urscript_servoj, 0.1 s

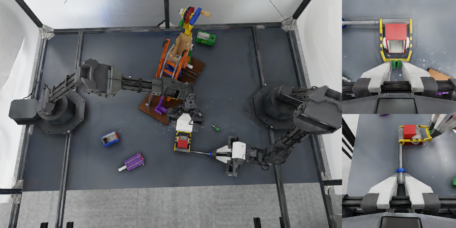R joints 62 25 50 82 -60 -16, -198 -180 17, 14 87 -48, 99 -16 0, 9. L joints 0 46 -25 -25 75 108, -85 -62 25, -45 7 -89, 16 99 -1, 18. Camera -319 -13 968, 30 1 -95, -2 -100 -1
servoj([1.0860, 0.4359, 0.8814, 1.4299, -1.0493, -0.2854]) # right
rq_move(217) # right
servoj([0.0056, 0.8064, -0.4401, -0.4360, 1.3175, 1.8835]) # left
rq_move(182) # left

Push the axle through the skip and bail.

servoj([1.0819, 0.4251, 0.8914, 1.4290, -1.0486, -0.2788]) # right
rq_move(255) # right
rq_move(255) # left
